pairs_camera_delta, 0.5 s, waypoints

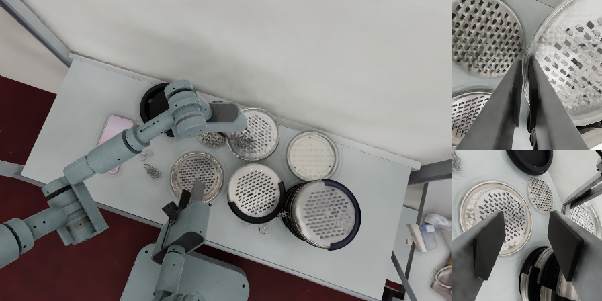R -83 102 794, 11 -61 78, 65 -55 -52, 44. L 2 -50 853, 28 18 94, 96 3 -29, 7. Camera 914, 0 -19 -98

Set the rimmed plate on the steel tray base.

R: position x=+12 y=-9 z=-19 rotation rx=+7.6 ry=-15.4 rz=+12.5 grip=+1 | L: position x=-20 y=-6 z=-16 rotation rx=+0.1 ry=+2.4 rz=+0.8 grip=-7
